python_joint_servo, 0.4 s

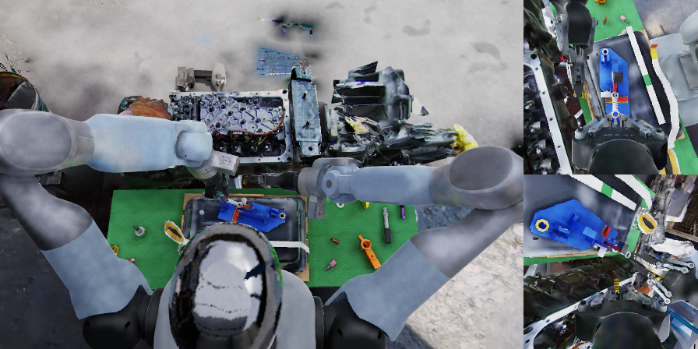R joints -107 -54 48 124 -27 -2 20, 386 11 694, 23 79 -57, -33 62 71, 9. L joints 97 70 -59 -119 -77 16 35, 333 70 670, -8 -20 -98, -97 26 2, 15. Camera -28 -38 1726, 38 1 -92, 6 -100 1
right.servo_j([-1.875, -0.938, 0.845, 2.158, -0.479, -0.039, 0.351])
right.gripper.move(0.009)
left.servo_j([1.699, 1.214, -1.022, -2.070, -1.347, 0.288, 0.606])
left.gripper.move(0.015)

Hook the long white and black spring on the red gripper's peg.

right.gripper.move(0.000)
left.servo_j([1.687, 1.178, -0.991, -2.073, -1.324, 0.264, 0.621])
left.gripper.move(0.000)
